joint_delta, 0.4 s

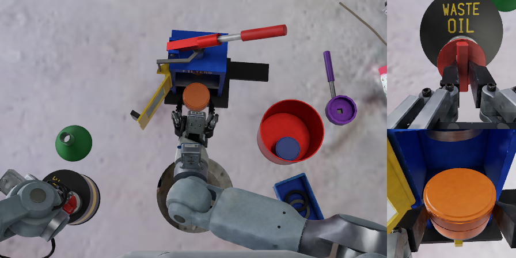R joints -50 77 -47 82 41 9 69, 437 17 156, 89 -6 -46, -8 -100 -1, 67. L joints 52 -5 36 -130 -140 -23 -55, 177 332 201, 7 10 -99, 80 -60 0, 12. Camera 127 26 1329, 19 0 -98, 0 -100 0

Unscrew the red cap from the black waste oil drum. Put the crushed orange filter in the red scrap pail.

R498500502500499499499459 L499503498499499500503488
